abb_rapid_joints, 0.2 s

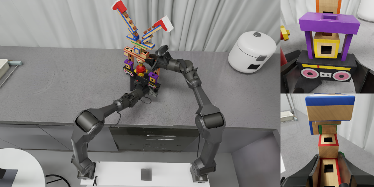R joints 14 108 -107 63 44 -66, 490 -20 251, 56 78 -28, 81 -59 -2, 31. L joints -38 108 -72 -3 -13 0, 445 -49 86, 75 -57 -33, -59 -81 4, 87. Camera -145 11 870, 55 1 -83, 3 -100 0
T_ROB_R: MoveAbsJ [14.4,108.3,-107.2,63.1,43.6,-66.2], vmax, fine, tool0;
T_ROB_R: g_MoveTo 31.1;
T_ROB_L: MoveAbsJ [-38.2,107.5,-72.0,-2.8,-13.0,0.1], vmax, fine, tool0;
T_ROB_L: g_MoveTo 86.7;

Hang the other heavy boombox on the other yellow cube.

T_ROB_R: g_MoveTo 0.0;
T_ROB_L: MoveAbsJ [-38.0,108.2,-73.9,-3.5,-12.6,0.8], vmax, fine, tool0;
T_ROB_L: g_MoveTo 45.7;
